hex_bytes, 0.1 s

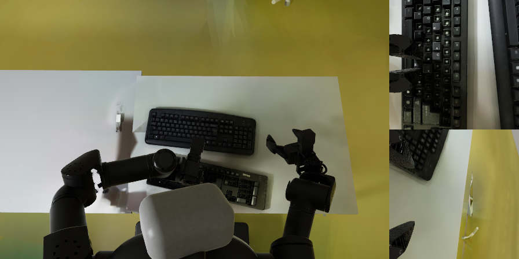R 323 1180 406, -21 59 78, 97 2 24, 92. L -20 1268 220, 0 100 0, 98 0 -22, 15. Camera 1301, -1 94 33, 100 1 0

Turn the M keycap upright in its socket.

8008008008008008000007FF7F37E3800800800F05
